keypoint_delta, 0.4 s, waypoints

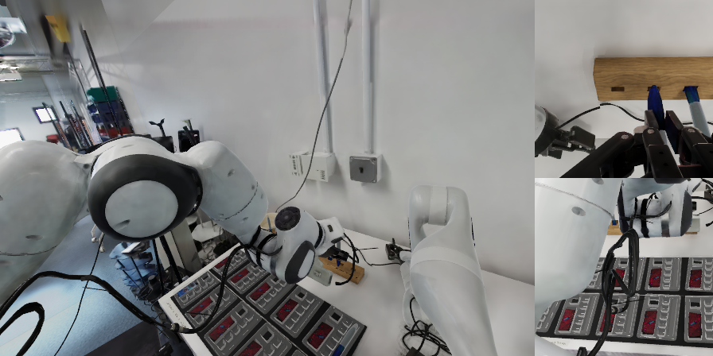R 155 546 614, 44 78 44, -71 0 71, 14. Camera 644, -5 34 94, 99 16 0

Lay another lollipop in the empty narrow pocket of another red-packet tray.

R465465425423546442443546421
